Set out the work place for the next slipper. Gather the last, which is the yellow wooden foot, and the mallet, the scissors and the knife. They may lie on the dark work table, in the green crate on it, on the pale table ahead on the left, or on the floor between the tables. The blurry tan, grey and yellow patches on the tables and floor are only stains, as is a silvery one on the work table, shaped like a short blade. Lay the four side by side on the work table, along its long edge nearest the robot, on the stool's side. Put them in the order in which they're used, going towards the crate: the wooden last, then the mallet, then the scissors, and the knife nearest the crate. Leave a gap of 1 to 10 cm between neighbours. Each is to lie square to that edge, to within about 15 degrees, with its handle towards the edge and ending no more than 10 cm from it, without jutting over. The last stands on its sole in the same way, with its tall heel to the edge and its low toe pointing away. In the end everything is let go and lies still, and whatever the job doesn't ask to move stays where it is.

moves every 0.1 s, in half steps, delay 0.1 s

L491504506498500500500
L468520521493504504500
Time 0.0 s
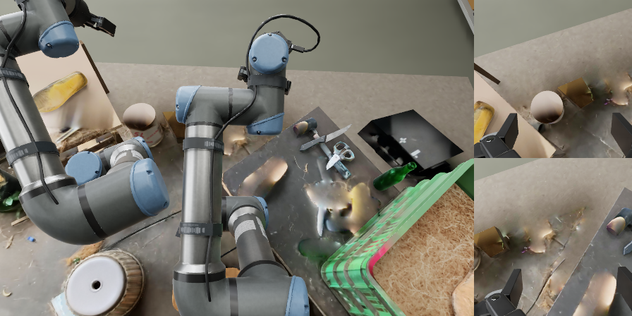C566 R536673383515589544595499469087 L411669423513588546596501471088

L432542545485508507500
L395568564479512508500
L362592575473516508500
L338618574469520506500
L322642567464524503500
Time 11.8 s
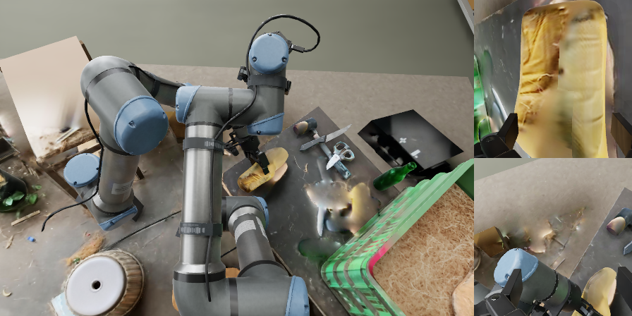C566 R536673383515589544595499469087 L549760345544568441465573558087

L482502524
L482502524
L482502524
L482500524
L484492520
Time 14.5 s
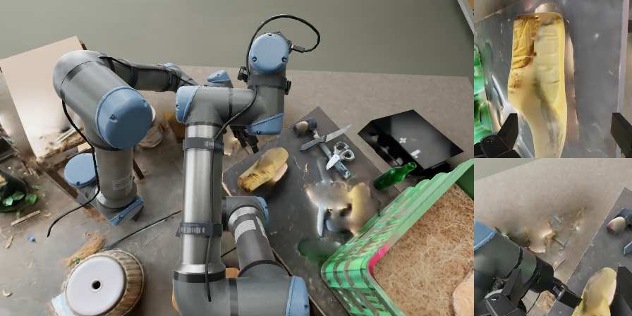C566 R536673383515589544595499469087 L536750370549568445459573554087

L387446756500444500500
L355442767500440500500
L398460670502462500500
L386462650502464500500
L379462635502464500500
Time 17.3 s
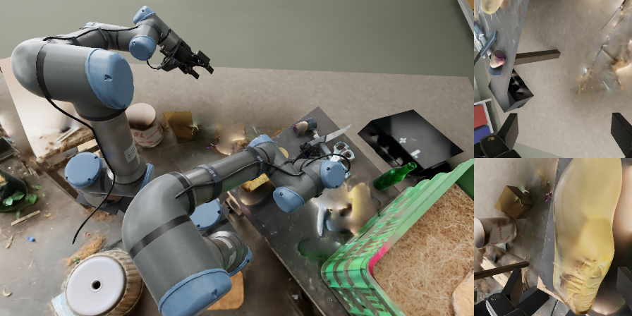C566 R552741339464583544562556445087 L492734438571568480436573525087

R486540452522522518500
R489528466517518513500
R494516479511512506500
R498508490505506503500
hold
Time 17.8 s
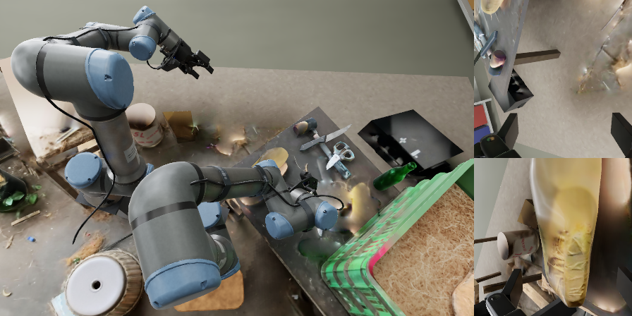C566 R550747332463573558549568446087 L492734438571568480436573525087

hold
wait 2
R497508507
R493532524498498502500
R483562544496496503500
R470578555495494505500
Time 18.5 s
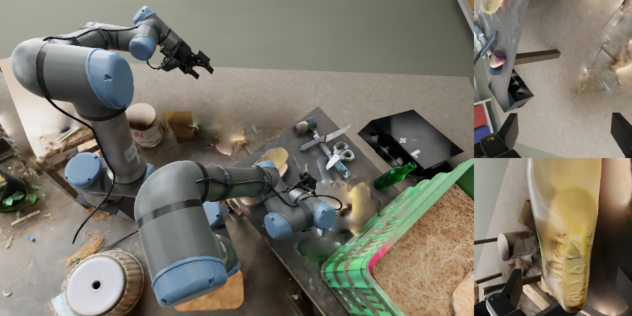C566 R549752336462573557549568446087 L492734438571568480436573525087

R463574550497496505500
R468550535
R483524516
R495506505
hold
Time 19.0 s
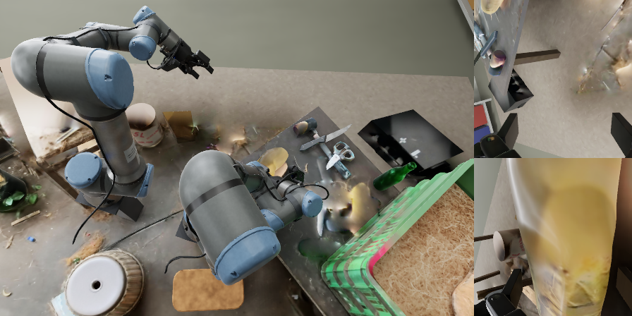C566 R544762343459573555549568445087 L492734438571568480436573525087

hold
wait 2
R500500500500498500460
R498500500498498500460
R498500498498498500460
R500500498498500500460
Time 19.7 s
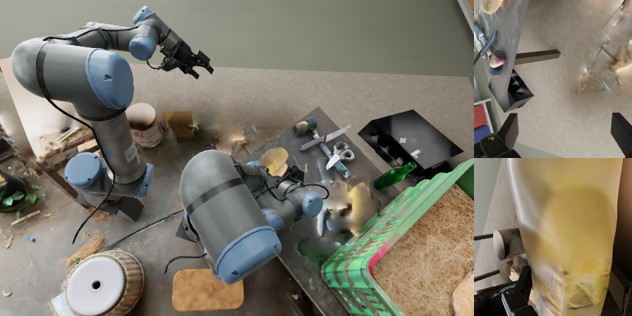C566 R544762343459573554549568445061 L492734438571568480436573525087

R500500498500500500460
R502500500500500500460
R500500500500500500460
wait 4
R500488500
R500476500
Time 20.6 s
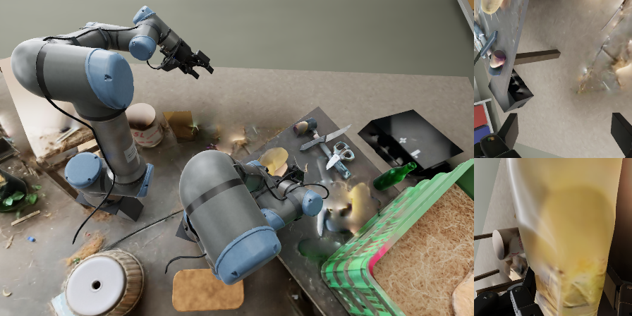C566 R544762342459573554549568445062 L492734438571568480436573525087

R500466500
R502464500
R502474500
R502486502
hold
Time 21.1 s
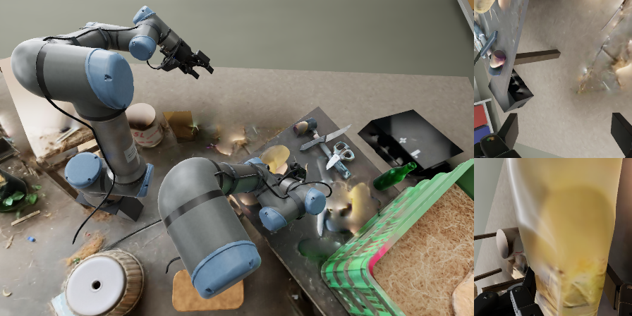C566 R544756342459573554549568445062 L492734438571568480436573525087

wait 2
R498502502490500492490
R495504505478500482490
R491504508469500476490
R491504508470500475490
R495502503481500486490
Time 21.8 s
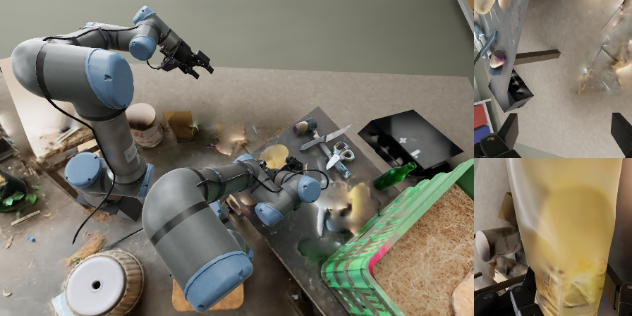C566 R543757344468585542556552436062 L492734438571568480436573525087

R495504503483500485490
R496504503481500486490
R493504506478500484490
R494504501481500488490
R494504501483500487490
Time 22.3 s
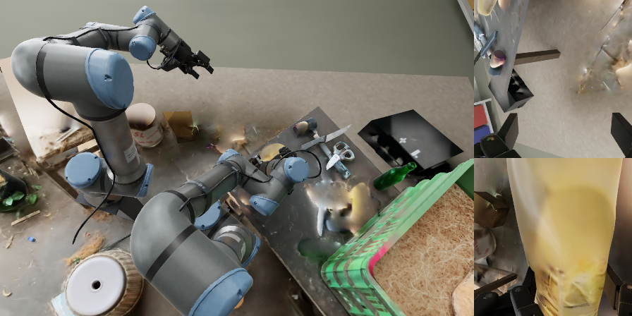C566 R542757345478593529561536429062 L492734438571568480436573525087

R494502501483500487490
R496502501485500489490
R496502499486500491490
R496502503488500490490
R496502503486500491490
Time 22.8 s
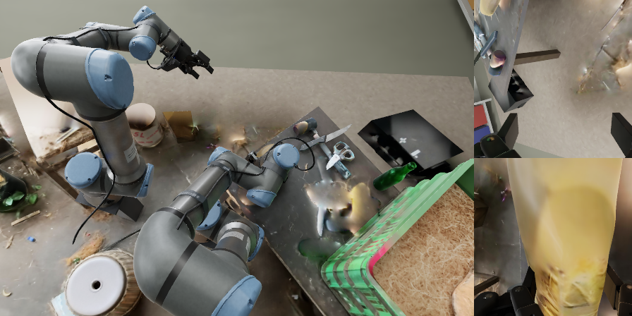C566 R541758345487598518564522426062 L492734438571568480436573525087

R496502503488500490490
R498500500488500490490
R496500503488500490490
R498502500486500491490
R496502503486500491490
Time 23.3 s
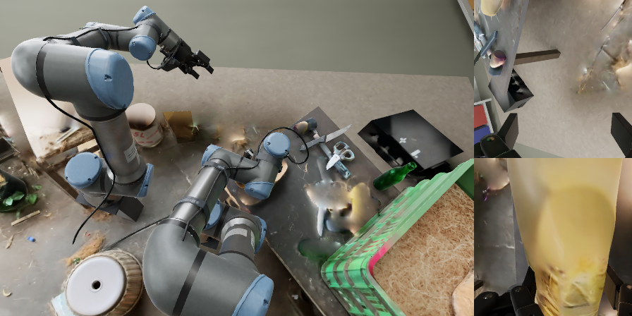C566 R540758346494600508565510425062 L492734438571568480436573525087

R498502500488500490490
R496500503488500490490
R498500502493500493490
hold
hold
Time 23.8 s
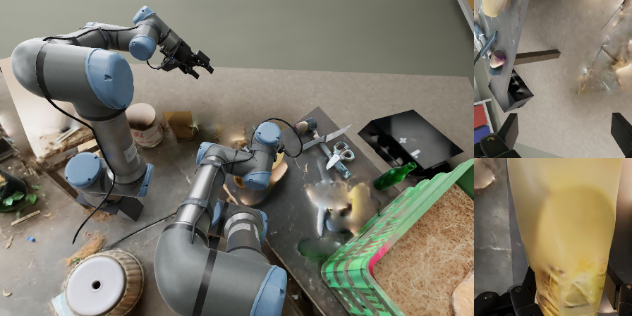C566 R539759346500600501565501424062 L492734438571568480436573525087

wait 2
R501512496495500503490
R500534492487500507490
R500542492486498509490
R500528498491498506490
R500508502
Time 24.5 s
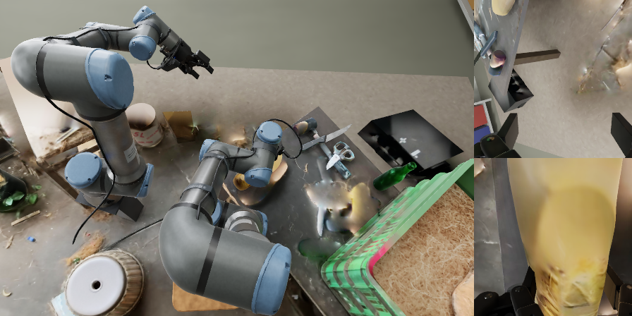C566 R539764344496600493566498425062 L492734438571568480436573525087

hold
hold
hold
R500498502502500500520
R500498502502500500520
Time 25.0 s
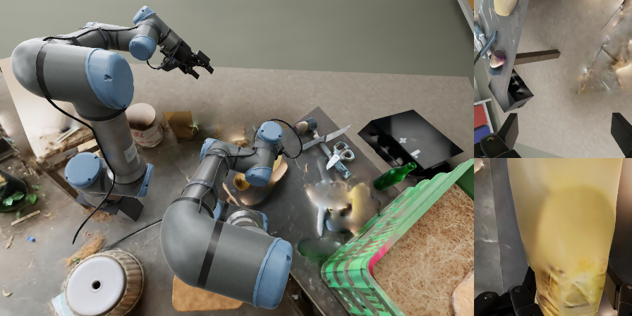C566 R539764345496600493566498425062 L492734438571568480436573525087

R500498500502500500520
R500500498500500500516
R499488496
R500478498
R499468496
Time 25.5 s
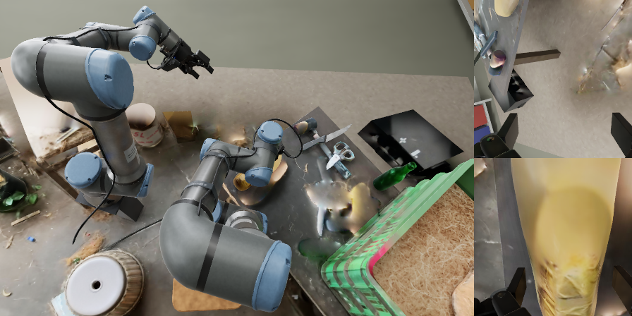C566 R539762345496600494566498425081 L492734438571568480436573525087

R500468498
R499466496
R500468498
R499468496
R500468498
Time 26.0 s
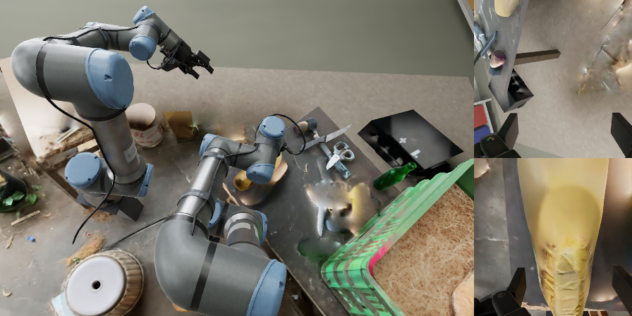C566 R539755345496600494566498425081 L492734438571568480436573525087

R500468498
R500468498
R499468496
R499466496
R499478496
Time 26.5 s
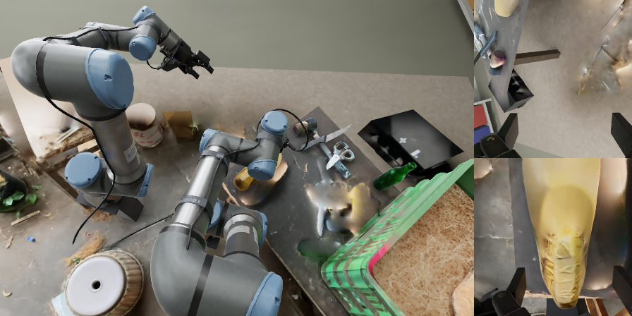C566 R539747345496600494566498425081 L492734438571568480436573525087

R500492498
hold
hold
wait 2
R509500504500502498466
R520500510500504498466
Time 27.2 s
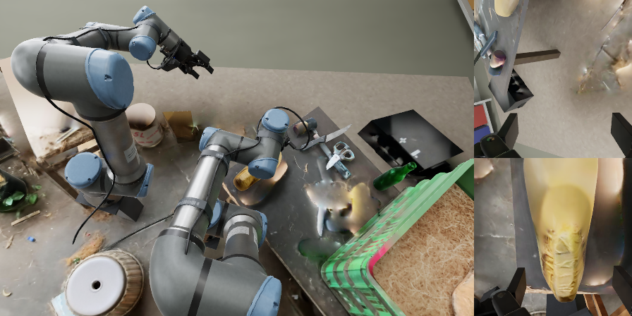C566 R540746345496600494566498425081 L492734438571568480436573525087

R530500516501506496467
R530500518501504496482
R530498518501504494500
R530498518501504494500
R528498519503506493500
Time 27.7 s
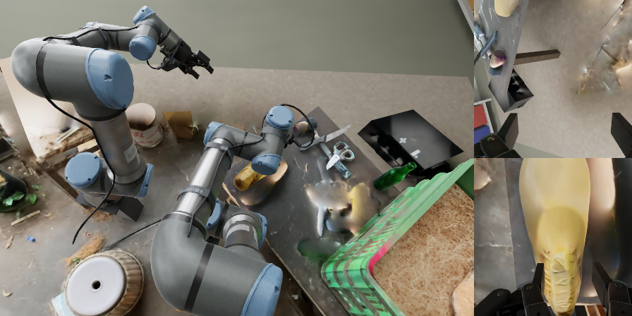C566 R546746349499600494563496422047 L492734438571568480436573525087

R528500519503504495500
R528498519501504496500
R530498518501504496500
R530498518501506494500
R530500518503506493500
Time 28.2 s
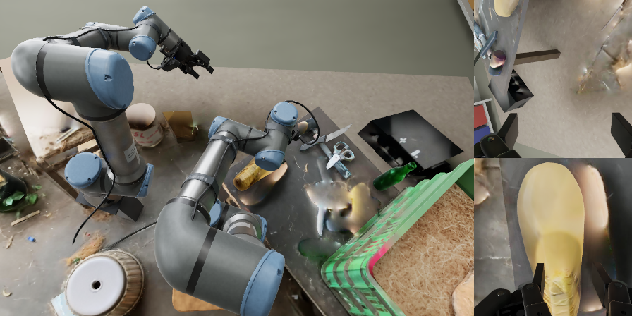C566 R552746353503600496560495420047 L492734438571568480436573525087

R530500518501504494500
R528498517501504496500
R528498519501504496500
R528498519503504495500
R530500518503504493500
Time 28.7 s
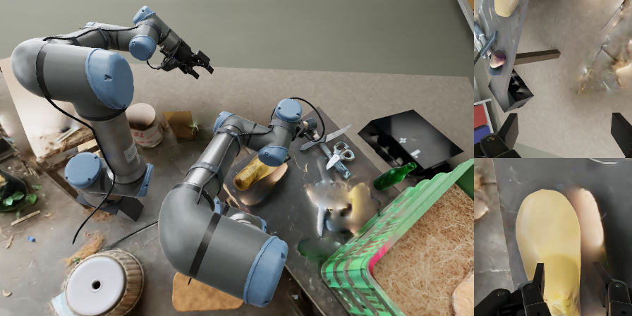C566 R558746357507600497557494418047 L492734438571568480436573525087

R530498518501506494500
R530498518501506494500
R530498518501506496500
R530500516501504496500
R530498516501504496500
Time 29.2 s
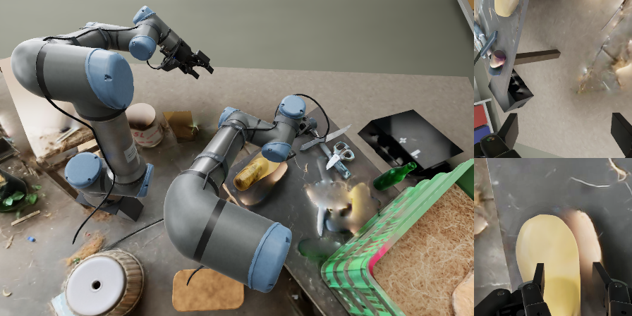C566 R565746361510599497553492416048 L492734438571568480436573525087

R528498519501504494500
R530498518503504493500
R530500518503504493500
R530498518503504495500
R530498518501504496500
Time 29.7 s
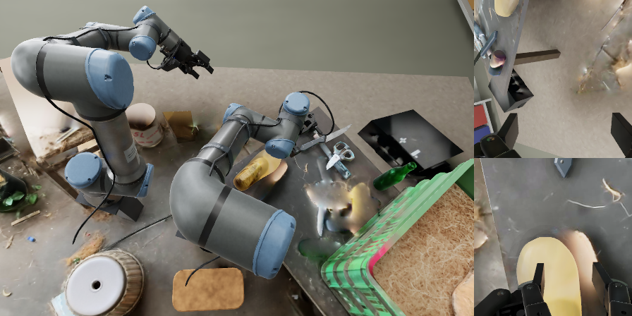C566 R571746364515599498551491414048 L492734438571568480436573525087

R528498519501506496500
R528500517501506494500
R528500519501506494500
R530498518501504494500
R530498518501504496500
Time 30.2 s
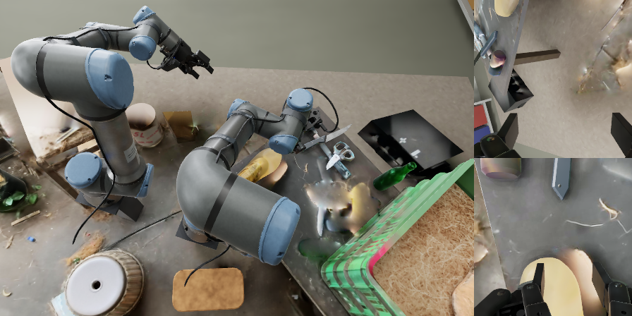C566 R577746369518598498547490412048 L492734438571568480436573525087

R530498518501504496500
R530500518501504496500
R530498518503504493500
R530498516503504493500
R530498516501506494500
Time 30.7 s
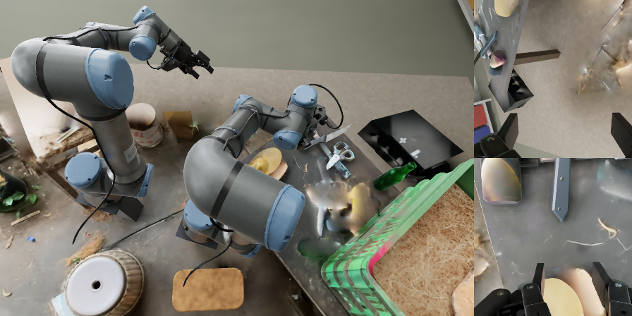C566 R584746372522597499544489411048 L492734438571568480436573525087

R530500518501506496500
R530500518501506496500
R530498518503504495500
R528498517501504494500
R526498515501504494500
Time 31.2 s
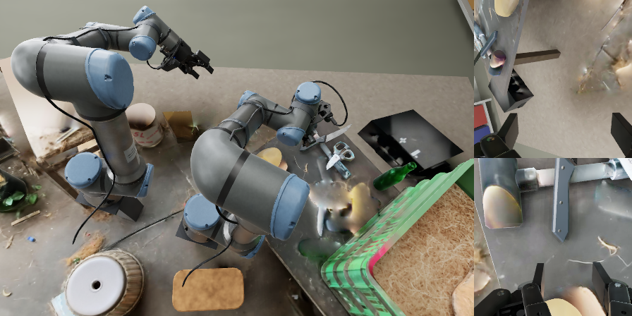C566 R590746376526597499540489409048 L492734438571568480436573525087

R518500510
R517498511
R517498511502502498500
R519498512
R518500510501504496500
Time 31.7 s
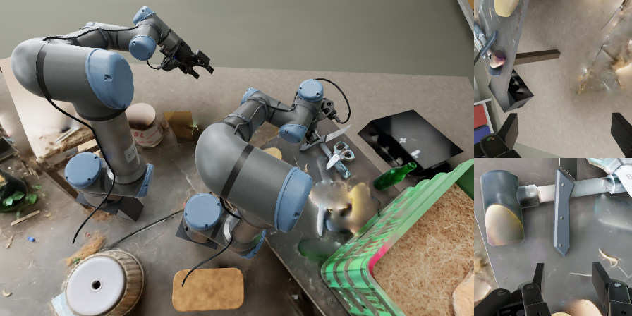C566 R594746379528596499539488408048 L492734438571568480436573525087

R516500509
R514500509
R512498508502502498500
R512498508
R511498506
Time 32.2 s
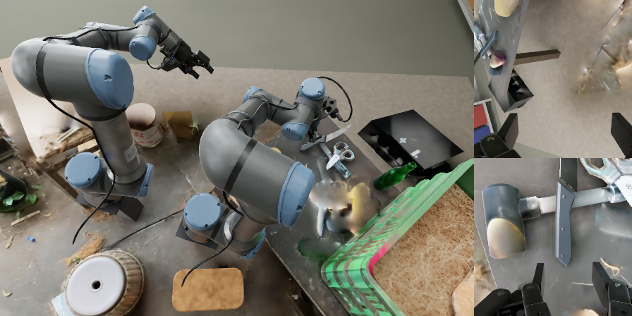C566 R597746381530595500537488408048 L492734438571568480436573525087

R509500504500502498500
R509500504
R509500504
R507500507
R507498505
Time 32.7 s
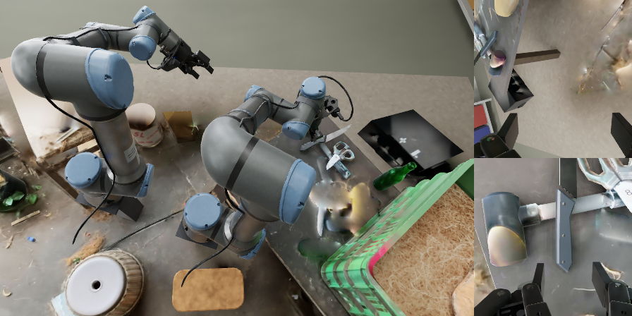C566 R599746382530595499536488407048 L492734438571568480436573525087

R507498505502502498500
R507498503
R507500503
R504502501
R505500503
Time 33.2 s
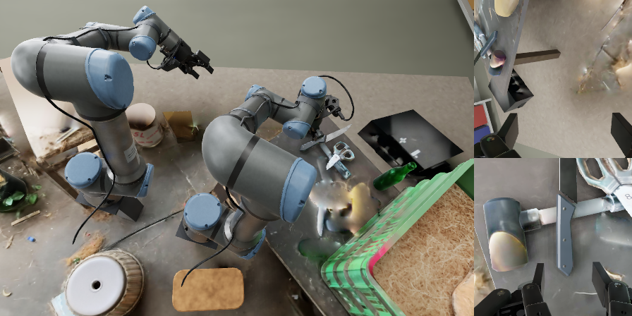C566 R600746382531595499535488407048 L492734438571568480436573525087

R507498503
R507498503
R507500503500502498500
R505500503
R505500503
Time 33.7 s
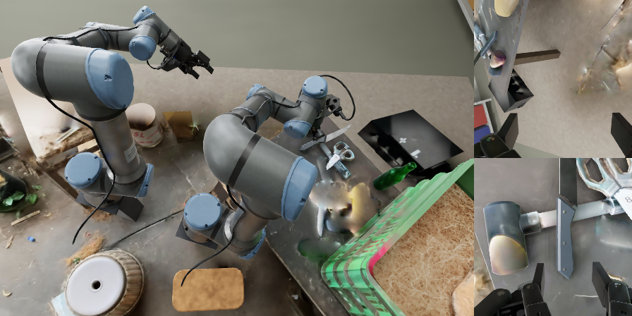C566 R601746383532595499534488407048 L492734438571568480436573525087

R503498504
hold
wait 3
R504514501502500502500
R515548503509498504500
R527588503518496509500
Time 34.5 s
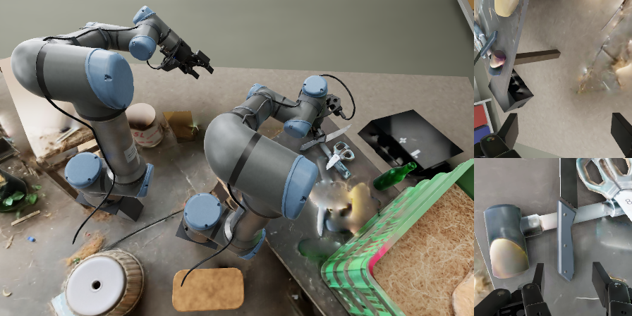C566 R602748384531595501534490407048 L492734438571568480436573525087

R534610497522496510500
R531602494522496510500
R521572492516496507500
R509536494509498502500
R502510498
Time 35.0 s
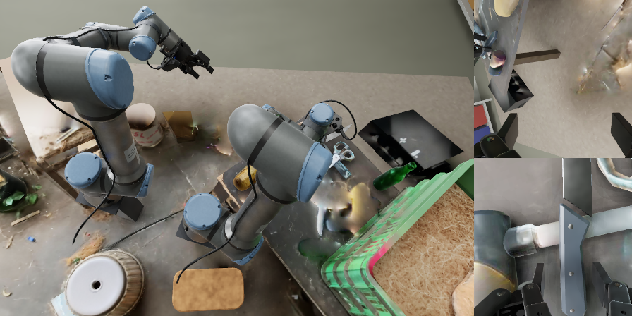C566 R608766383526595515537505407048 L492734438571568480436573525087

hold
hold
hold
R500502500500500500460
R500502500500500500460
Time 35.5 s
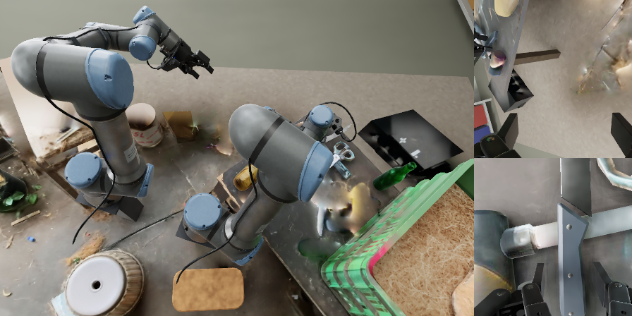C566 R608767383526595516537505407047 L492734438571568480436573525087

R500502498500500500460
R500500498500500500468
R500500500500500500476
R500500500500500500476
R500500500500500500476
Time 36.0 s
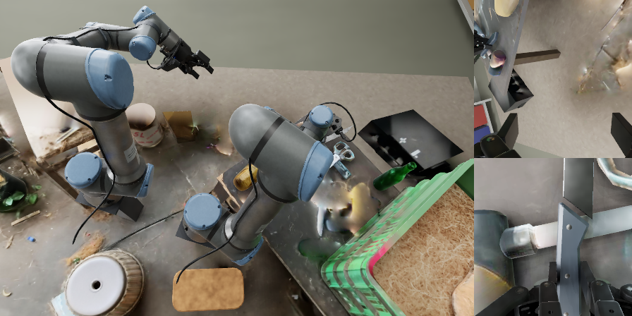C566 R608767383526595516537505407024 L492734438571568480436573525087

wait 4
R500488500
R500476500
R500466500
R500464500
R500474500
R500474500
R500474500
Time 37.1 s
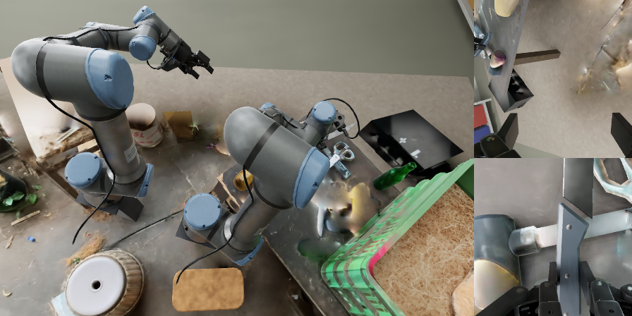C566 R608761383526595516537505407024 L492734438571568480436573525087

R500464500
R500464500
R500474500
R500486500
hold
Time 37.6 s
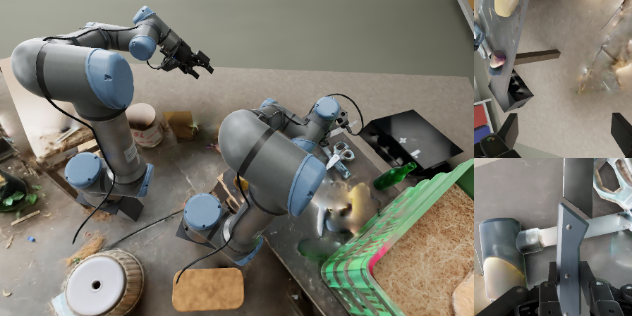C566 R608754383526595516537505407024 L492734438571568480436573525087

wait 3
R502498491498498500490
R509496465496496501490
R520494429492494502490
R527490390491494504490
R528490357487490507490
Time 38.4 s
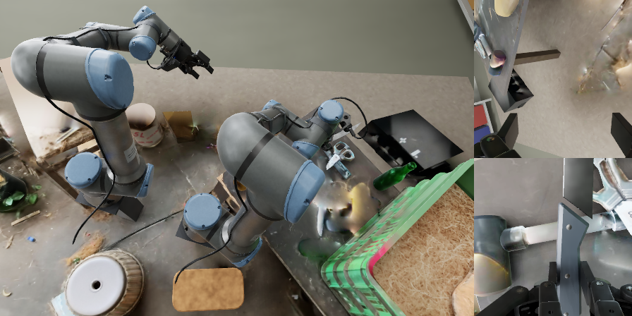C566 R611753373525596513540502408024 L492734438571568480436573525087

R524486330485488507490
R514486309484486509490
R501484298484486511490
R484484293486484513490
R468486292488484513490
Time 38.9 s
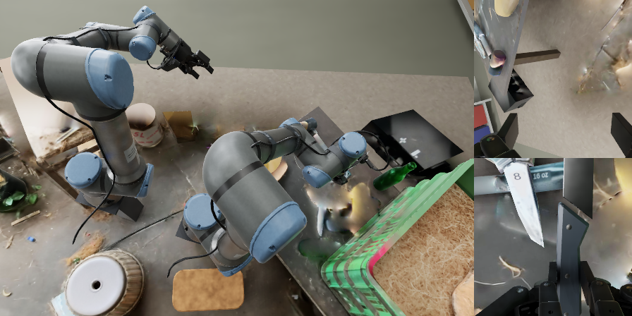C566 R614749331517599503549495413024 L492734438571568480436573525087

R451486300491484514490
R437488313493484516490
R429488333495484515490
R425492354497486515490
R426492378498488513490
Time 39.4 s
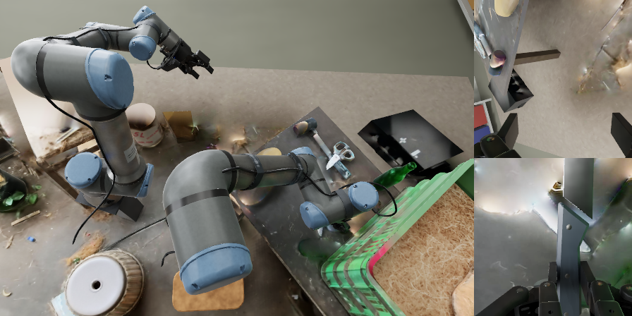C566 R600746290506600499560496420024 L492734438571568480436573525087

R433494403502490510490
R447496429502492508490
R467500458501496506490
R484502483
R493502495
